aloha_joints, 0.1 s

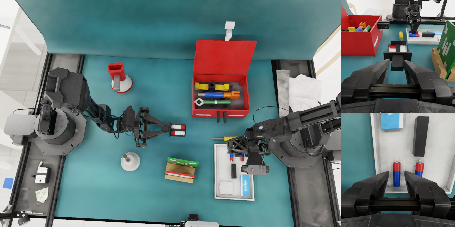R joints 6 -6 60 17 36 -97, -58 -262 19, -17 0 -98, 0 100 0, 29. L joints 3 28 59 2 -80 0, 14 53 70, 2 -99 -12, -100 -2 -1, 21. Camera -254 9 988, 34 2 -94, 5 -100 0
[0.048, 0.484, 1.032, 0.037, -1.400, 0.000, 0.34, 0.099, -0.098, 1.049, 0.299, 0.621, -1.695, 0.46]

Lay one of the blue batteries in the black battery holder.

[0.048, 0.484, 1.032, 0.037, -1.399, 0.000, 0.09, 0.099, -0.098, 1.049, 0.299, 0.621, -1.695, 0.39]
